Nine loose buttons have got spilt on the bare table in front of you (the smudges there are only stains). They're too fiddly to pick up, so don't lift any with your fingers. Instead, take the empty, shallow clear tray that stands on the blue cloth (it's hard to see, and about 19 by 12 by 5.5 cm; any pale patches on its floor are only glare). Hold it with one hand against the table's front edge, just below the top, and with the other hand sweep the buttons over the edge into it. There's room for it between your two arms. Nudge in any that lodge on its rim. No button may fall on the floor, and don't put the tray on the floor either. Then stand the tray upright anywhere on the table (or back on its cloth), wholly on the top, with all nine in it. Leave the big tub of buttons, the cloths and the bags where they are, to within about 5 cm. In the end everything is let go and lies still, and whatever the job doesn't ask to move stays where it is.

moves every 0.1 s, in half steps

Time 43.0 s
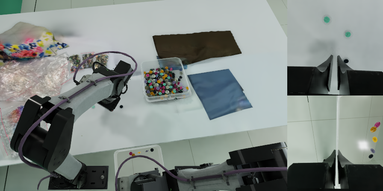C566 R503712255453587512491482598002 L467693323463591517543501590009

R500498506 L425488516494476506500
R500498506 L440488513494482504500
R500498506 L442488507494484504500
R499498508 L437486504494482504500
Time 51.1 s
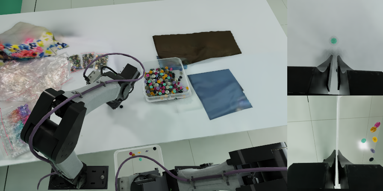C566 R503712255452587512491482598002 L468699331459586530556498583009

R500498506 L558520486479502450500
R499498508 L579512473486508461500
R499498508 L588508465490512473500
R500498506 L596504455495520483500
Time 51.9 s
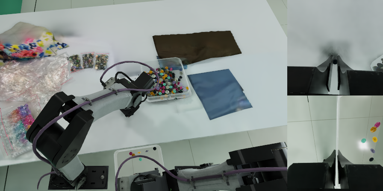C566 R503712255452587512491482598002 L488701320478593529571495571009

R500498506 L553502444492518497500
R499498508 L550502435492520499500
R500498506 L545502427490520503500
R500498506 L537502430490518503500
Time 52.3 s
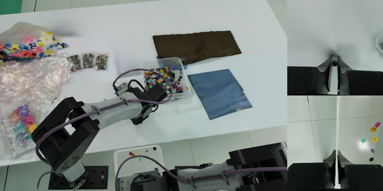C566 R503712255452587512491482598002 L496701314481593532579495561009

R499498508 L536502421490520505500
R500498506 L531502418488520504500
R500498506 L526502426488518504500
R499498508 L522502419487520506500
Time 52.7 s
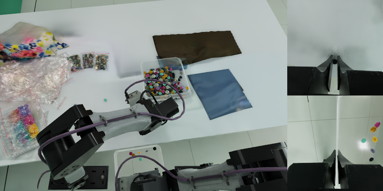C566 R503712255452587512491482598002 L504701303484593533588498548009

R499498508 L520502412487520506500
R500498506 L518502419487518506500
R500498506 L514502412485520507500
R499498508 L509502408483520507500
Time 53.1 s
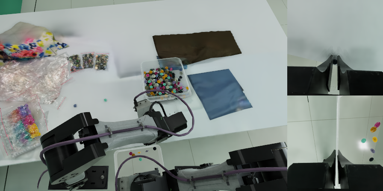C566 R503712255452587512491482598002 L508701292486593534594501535009

R499498508 L507502413483518507500
R500498506 L496480444485506505500
R500498506 L484458478488494504500
R499498508 L471450517490480503500
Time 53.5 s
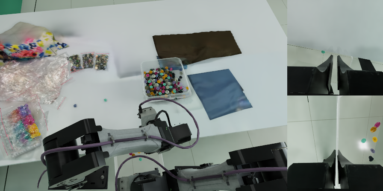C566 R503712255452587512491482598002 L508700285484594531596507529009

R499498508 L472442543494470498500
R500498506 L472444556498466495500
R500498506 L466452556500466494500
R499498508 L461460556502466494500
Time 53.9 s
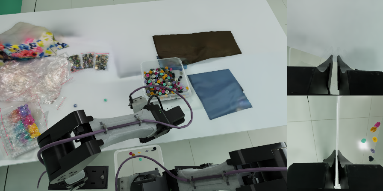C566 R503712255452587512491482598002 L502697295478594528590508543009

R499498508 L457464563502464494500
R499498508 L450468565504462495500
R500498506 L448468564506462496500
R500498506 L448468564508464496500
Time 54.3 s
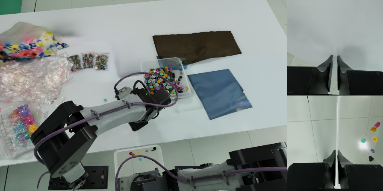C566 R503712255452587512491482598002 L492697306473593523579509560009

R500498506 L443466561507464498500
R499498508 L439466559507464498500
R499498508 L437468559507464498500
R500498506 L433468553509464499500
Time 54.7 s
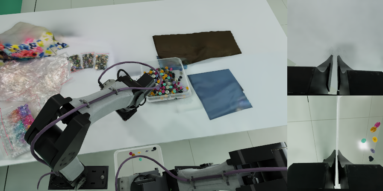C566 R503712255452587512491482598002 L481696315468593518566508574009

R500498506 L430470550509464499500
R499498508 L429470547508464501500
R499500508 L424470543508464501500
R500498506 L421470538508464501500
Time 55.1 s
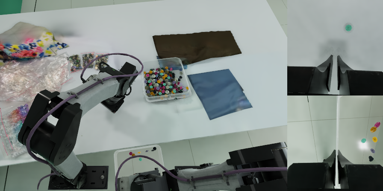C566 R503712255452587512491482598002 L470696321463592514553508585009

R500498506 L420470536508464501500
R499498508 L419470531508464501500
R499498508 L419470527508464501500
R500498506 L417470524508464503500
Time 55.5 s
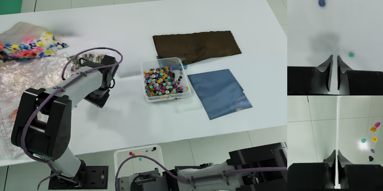C566 R503712255452587512491482598002 L453695326460591506533508594009

R500498506 L415470519508464503500
R499498508 L414470515508464503500
R500498506 L414472510507464505500
R500498506 L442472507508476503500
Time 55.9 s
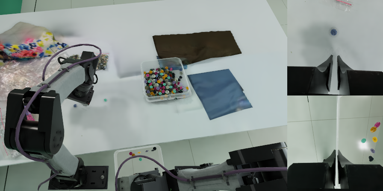C566 R503712255452587512491482598002 L439695327457590499514508599009

R500498506 L444472504508476503500
R499498508 L434472500507474505500
R500498506 L424472499507468505500
R500498506 L437472499507474505500
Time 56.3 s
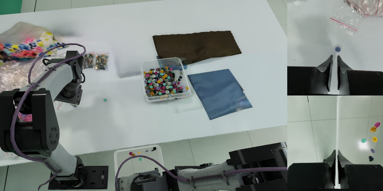C566 R503712255452587512491482598002 L430695326456590494502508600009

R500498506 L451482500506480502500
R499498508 L461490501506484502500
R500498506 L464496500506484502500
R500498506 L468500501506486502500
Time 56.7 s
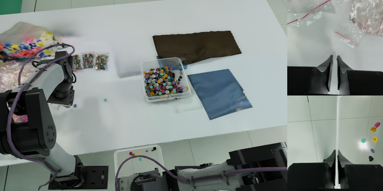C566 R503712255452587512491482598002 L422695324456589489492508599009

R500498506 L481508506506490502500
R499498508 L490514505506494502500
R500498506 L494520504
R500498506 L497522503
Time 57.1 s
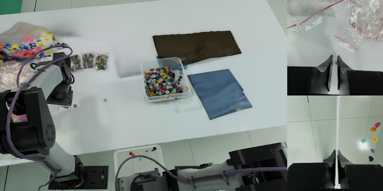C566 R503712255452587512491482598002 L421697325456589490490507599009

R499498508 L496520505
R499498508 L496520505
R500498506 L496514505
R500498506 L496508505
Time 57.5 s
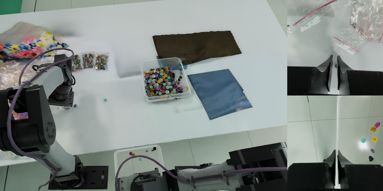C566 R503712255452587512491482598002 L421699325456589490490507599009

R499498508 L497504503
R499498508 L497502501
R500498506
R500498506
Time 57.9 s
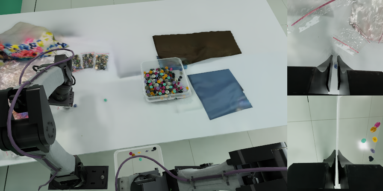C566 R503712255452587512491482598002 L420700325456589490490506599009

R500498506
R499498508
R499498508
R500498506
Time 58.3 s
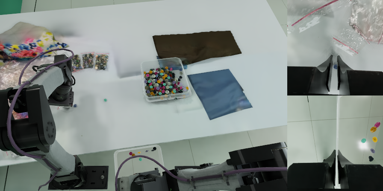C566 R503712255452587512491482598002 L420700325456589490489505599009

R500498506
R499498508
R500498506
R500498506
R500498506 L517504506501502484500
R499498508 L535510510505502468500
R499498508 L561510515504506470500
R500498506 L583508518504514476500
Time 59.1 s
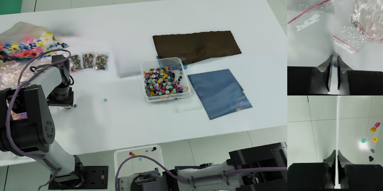C566 R503712255452587512491482598002 L423701326463592491487505599009

R500498506 L600504518503524484500
R500498506 L612502518502530488500
R499498508 L592502511501522490500
R499498508 L588502503501522490500
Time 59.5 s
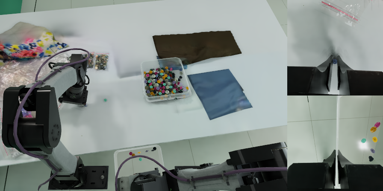C566 R503712255452587512491482598002 L435701328464593497501504600009

R500498506 L592502498499524491500
R500498506 L586502496499524491500
R500498506 L592502490497526490500
R499498508 L592502485497528490500
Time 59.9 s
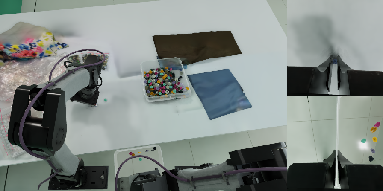C566 R503712255452587512491482598002 L448701329464593503515503599009

R499498508 L584502485496524492500
R500498506 L588502478496526492500
R500498506 L590502472496528492500
R500498506 L579502473494524492500
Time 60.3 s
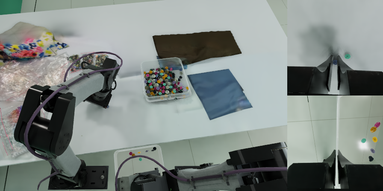C566 R503712255452587512491482598002 L460701327465593509530502595009

R499498508 L584502466494526492500
R499498508 L586502460494528494500
R500498506 L577502461494524494500
R500498506 L580502454492526493500
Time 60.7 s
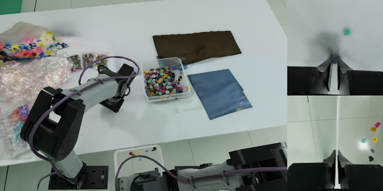C566 R503712255452587512491482598002 L471701324467593514542501591009

R500498506 L577502449491526495500
R500498506 L570502450491524495500
R499498508 L571502442491526495500
R500498506 L570502438491528497500
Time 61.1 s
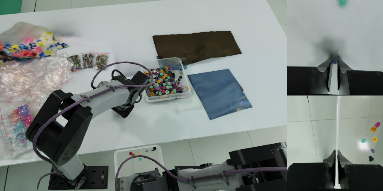C566 R503712255452587512491482598002 L481701319470594518553501585009

R500498506 L561502441491524497500
R499498508 L562502433491526497500
R499498508 L561502428490526499500
R500498506 L553502432488524498500
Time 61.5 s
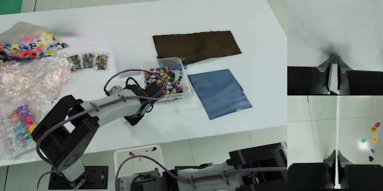C566 R503712255452587512491482598002 L492701311474594524567500575009

R500498506 L552502423488526498500
R499498508 L549502420487528500500
R500498506 L544502422489526500500
R500498506 L542502415487526500500
